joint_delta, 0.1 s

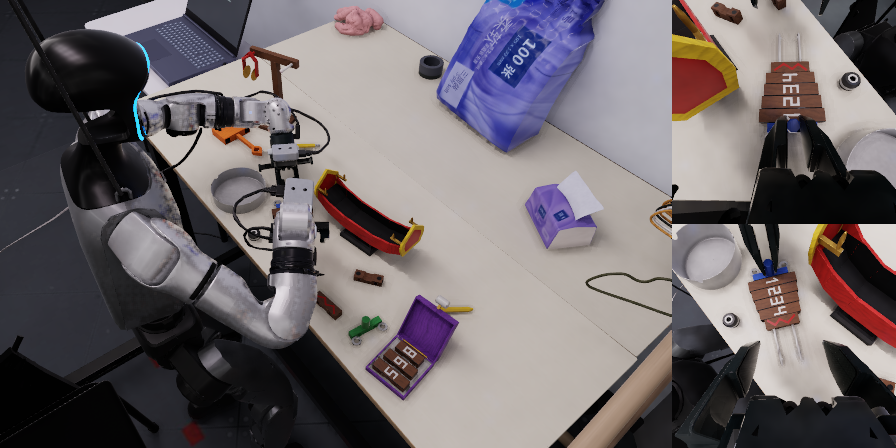R joints -44 -44 30 -28 72 79 -6, 261 -38 63, 29 51 -81, 86 -51 -1, 71. L joints -57 42 -53 41 -20 -14 -83, 297 87 32, -21 -65 -73, -95 32 0, 14. Camera -8 -657 851, 32 58 -75, 88 -48 0

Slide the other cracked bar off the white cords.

R389517692596300369738501 L499500497499501513498486
